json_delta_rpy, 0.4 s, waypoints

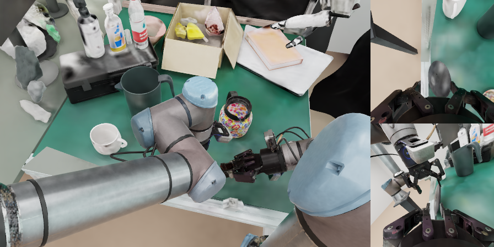R 355 -137 109, -1 91 -42, 86 -20 -47, 32. L 362 -43 117, -9 2 -100, 97 -23 -10, 88. Camera -3 -7 858, 58 -2 -82, -1 -100 1

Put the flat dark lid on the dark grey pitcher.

{"right": {"position": {"x": 0.1, "y": 2.3, "z": -1.8}, "rotation": {"roll": 0.0, "pitch": 0.1, "yaw": 0.2}, "grip": 0.37}, "left": {"position": {"x": -9.3, "y": 2.6, "z": 4.0}, "rotation": {"roll": 0.3, "pitch": 0.6, "yaw": -0.1}}}
